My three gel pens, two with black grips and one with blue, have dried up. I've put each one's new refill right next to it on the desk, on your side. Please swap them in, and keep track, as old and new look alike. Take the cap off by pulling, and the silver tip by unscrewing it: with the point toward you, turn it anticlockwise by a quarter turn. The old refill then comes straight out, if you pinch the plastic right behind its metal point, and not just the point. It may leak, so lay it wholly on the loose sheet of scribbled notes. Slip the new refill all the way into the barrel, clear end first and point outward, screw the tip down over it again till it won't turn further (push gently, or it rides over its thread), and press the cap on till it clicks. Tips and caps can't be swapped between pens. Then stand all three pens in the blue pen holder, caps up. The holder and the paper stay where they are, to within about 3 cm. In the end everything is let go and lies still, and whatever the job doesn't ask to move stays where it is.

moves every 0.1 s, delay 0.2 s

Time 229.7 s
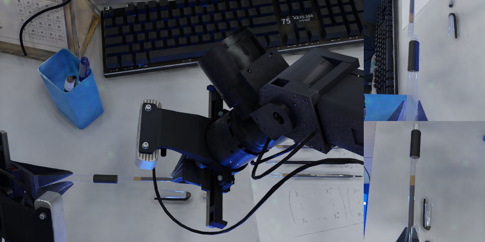C558 R492654321444583502502499600003 L462653327564548560500578438010

R501504501
R500503500
hold
hold
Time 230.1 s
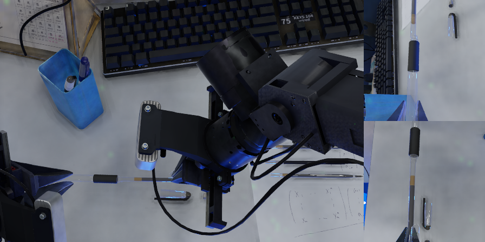C558 R493654321445583502502499600003 L462653327564548560500578438010

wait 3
R499500501
R498500501
R498500501
R498500500
R498500500
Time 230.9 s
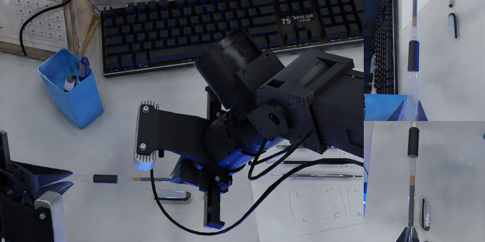C558 R492655321445584502502499600003 L462653327564548560500578438010

R497500499
R495500500
R496500500
hold
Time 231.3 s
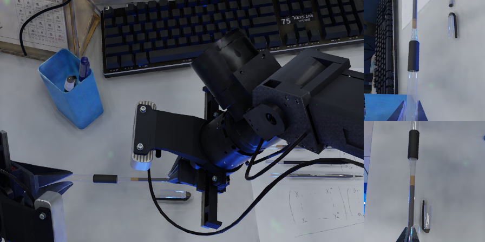C558 R491655321445584502502499600003 L462653327564548560500578438010

hold
hold
R490499500
R479499500
R473500499
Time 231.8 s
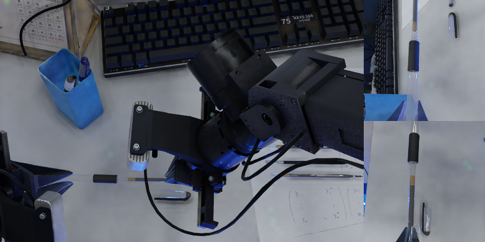C558 R490655321445584502502499600003 L462653327564548560500578438010

R473501499
R482501499
R491500499
R498500499
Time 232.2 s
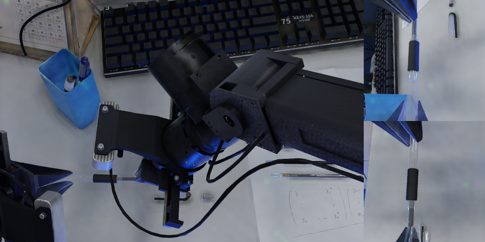C558 R480655321445583503502498600003 L462653327564548560500578437010

hold
R501501499500500499514
R501501499500500499514
R501500499500500499511
